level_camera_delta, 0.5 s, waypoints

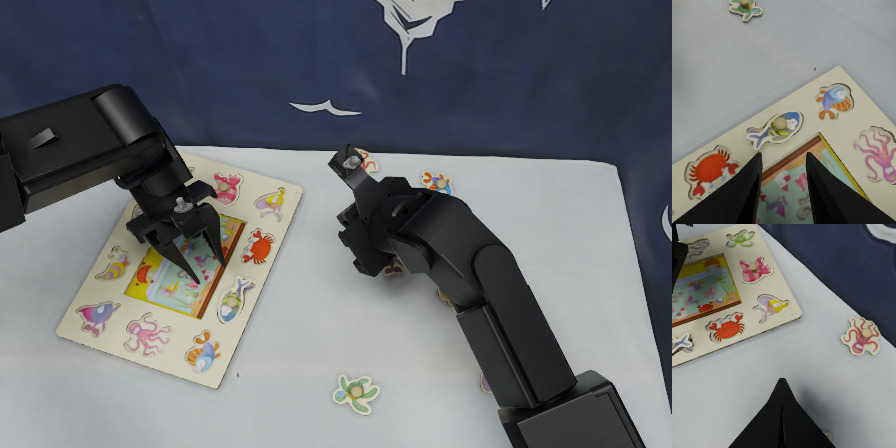R 11 668 362, -52 71 47, 67 0 74, 0. L -159 693 312, 41 74 -53, -79 -1 -62, 34. Camera 747, 0 88 47, 100 0 0

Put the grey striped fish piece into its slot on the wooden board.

R500500500 L526532471500500500501
